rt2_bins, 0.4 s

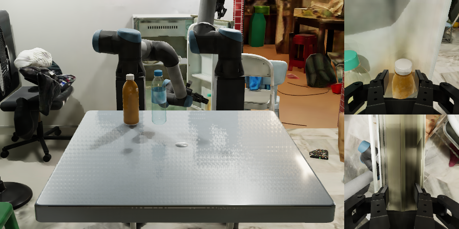R 755 -245 252, -12 19 -98, 41 -89 -22, 36. L 618 -182 -260, -19 -92 -35, -98 18 4, 40. Camera -2289 47 562, 95 0 -30, 0 -100 -1

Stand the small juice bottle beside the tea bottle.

0 128 128 128 128 128 128 254 123 107 119 128 127 128 134
